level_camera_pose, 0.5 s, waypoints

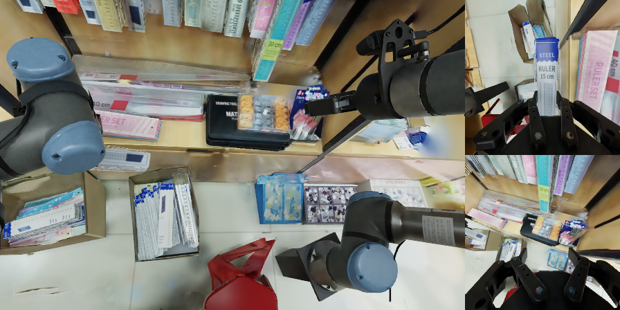R 266 383 292, -18 88 44, 94 2 35, 88. L -242 614 233, -7 99 -8, 2 8 100, 42. Camera 1159, 17 91 39, 98 -18 0
R566596323482588544594502535088 L440653308493599492502508600042

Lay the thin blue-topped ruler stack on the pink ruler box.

L436657333493599492502508600028
